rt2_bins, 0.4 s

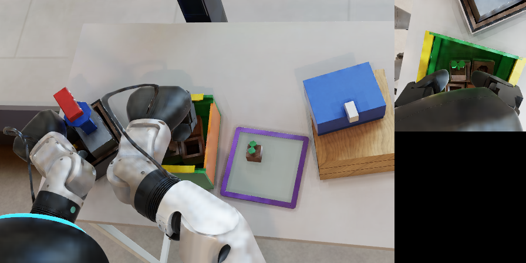R 341 84 72, -11 17 -98, 96 27 -6, 31, tips -21 68 129, -22 106 124, -51 43 53. L 335 239 32, 15 -22 -96, 78 62 -2, 21, tips 19 68 125, 15 91 124, 47 33 51. Camera 1 -199 854, 40 25 -88, 12 -97 -23

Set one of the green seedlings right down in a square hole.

0 128 128 119 128 128 128 183 128 128 128 128 128 128 128 128 128 128 128 128 128 127 128 212 128 128 128 128 128 128 128 128 128
